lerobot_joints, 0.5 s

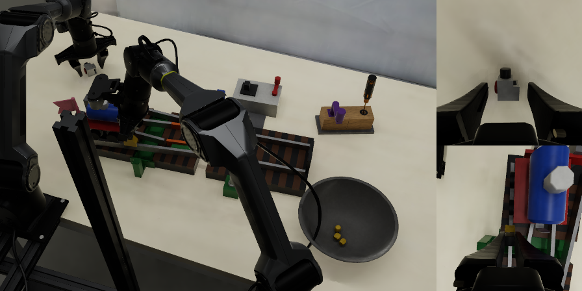R joints 54 131 -113 14 66 -51, 234 167 105, -8 27 -96, 97 24 -2, 12. L joints 12 131 -97 6 56 -41, 442 422 23, 7 11 -99, 80 -59 -1, 55. Camera -360 -317 960, 57 25 -78, 40 -92 0
{"right_j1.pos": 53.6, "right_j2.pos": 131.2, "right_j3.pos": -113.2, "right_j4.pos": 14.3, "right_j5.pos": 65.8, "right_j6.pos": -50.9, "right_grip.pos": 12, "left_j1.pos": 12.3, "left_j2.pos": 131.3, "left_j3.pos": -96.7, "left_j4.pos": 5.5, "left_j5.pos": 55.6, "left_j6.pos": -40.6, "left_grip.pos": 55}

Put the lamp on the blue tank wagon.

{"right_j1.pos": 53.6, "right_j2.pos": 131.4, "right_j3.pos": -110.8, "right_j4.pos": 14.5, "right_j5.pos": 62.5, "right_j6.pos": -51.8, "right_grip.pos": 0, "left_j1.pos": 12.4, "left_j2.pos": 132.2, "left_j3.pos": -95.9, "left_j4.pos": 5.5, "left_j5.pos": 53.9, "left_j6.pos": -40.8, "left_grip.pos": 36}
